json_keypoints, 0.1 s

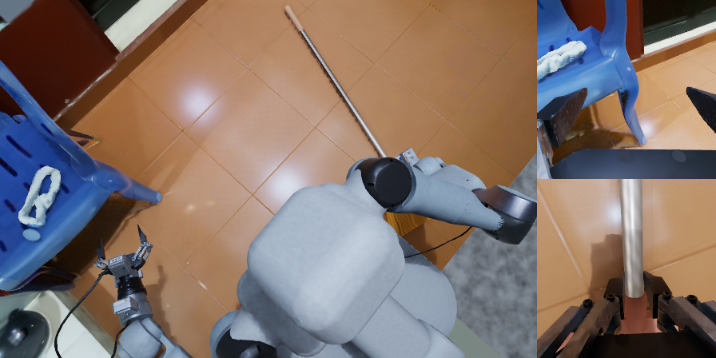R -145 -522 30, 6 -12 -99, -33 -94 9, 21. L 418 273 488, 85 -42 -32, -47 -87 -12, 100. Camera 97 23 1435, 11 -13 -99, -76 -65 0
{"right": {"points": [-151.9, -508.1, 148.8, -138.4, -502.7, 27.9, -151.9, -541.7, 31.8]}, "left": {"points": [315.4, 323.5, 525.4, 389.3, 220.9, 480.4, 446.0, 326.0, 494.6]}}

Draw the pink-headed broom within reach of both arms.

{"right": {"points": [-162.4, -552.6, 155.5, -153.0, -557.8, 35.5, -158.1, -577.0, 37.6]}, "left": {"points": [321.8, 294.1, 491.7, 380.9, 189.4, 436.4, 447.8, 276.6, 455.0]}}
